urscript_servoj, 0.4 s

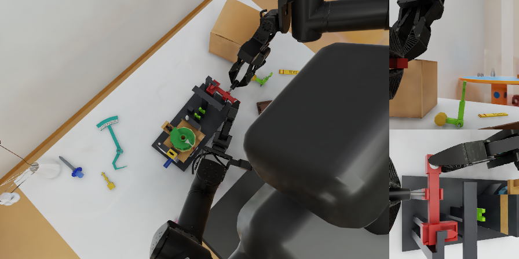R joints -8 -60 42 -101 2 6 55, 288 -230 147, -7 49 -87, 99 13 -1, 16. L joints -11 11 -75 -53 -78 0 46, 237 -178 138, 40 -92 1, 1 -1 -100, 13. Camera 140 119 1049, 14 -14 -98, -70 -71 0
servoj([-0.1418, -1.0535, 0.7374, -1.7606, 0.0339, 0.1096, 0.9550]) # right
rq_move(213) # right
servoj([-0.1928, 0.1978, -1.3021, -0.9218, -1.3692, -0.0072, 0.8029]) # left
rq_move(221) # left

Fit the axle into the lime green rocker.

servoj([-0.1414, -1.0446, 0.7416, -1.7836, 0.0401, 0.1351, 0.9512]) # right
rq_move(255) # right
servoj([-0.1928, 0.1978, -1.3029, -0.9214, -1.3690, -0.0084, 0.8050]) # left
rq_move(255) # left
